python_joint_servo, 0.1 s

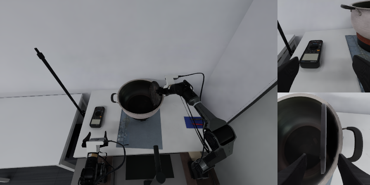R joints 22 95 -92 5 51 10, 415 -115 268, 57 28 -77, 22 -96 -19, 50. L joints 0 0 1 5 16 -4, 181 308 157, 98 5 -21, 4 -100 -7, 88. Camera -122 44 891, 65 0 -76, -3 -100 -2
right.servo_j([0.378, 1.661, -1.599, 0.085, 0.890, 0.177])
right.gripper.move(0.050)
left.servo_j([-0.002, 0.007, 0.012, 0.091, 0.272, -0.078])
left.gripper.move(0.088)

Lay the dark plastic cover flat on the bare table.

right.servo_j([0.387, 1.703, -1.586, 0.078, 0.846, 0.182])
